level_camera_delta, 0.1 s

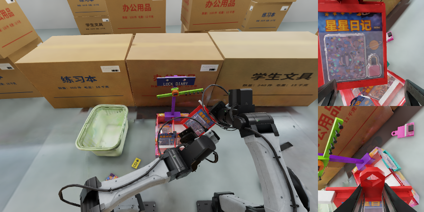R 240 476 398, -11 68 73, 68 58 -44, 26. L 158 538 313, 37 45 81, 63 52 -58, 87. Camera 822, -2 73 68, 100 2 0

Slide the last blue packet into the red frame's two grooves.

R499500499500499500488 L495480501503495496501
